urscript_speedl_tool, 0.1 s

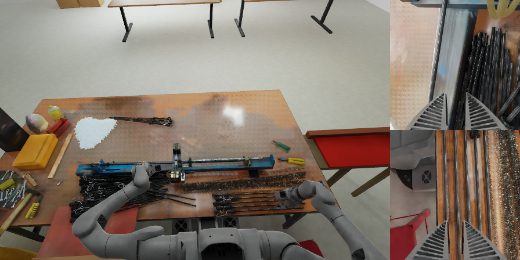R 472 1205 430, -19 97 14, 0 -14 99, 22. L -340 1155 632, -17 87 47, 19 50 -85, 29. Camera 1295, -2 76 65, 100 2 0

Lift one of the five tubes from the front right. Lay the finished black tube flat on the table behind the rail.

speedl(in_tool([-0.021, -0.008, 0.036, 0.07, 0.01, -0.03]), a=5) # right
rq_move(208) # right
speedl(in_tool([-0.002, -0.055, 0.003, 0.04, -0.04, 0.12]), a=5) # left
rq_move(190) # left
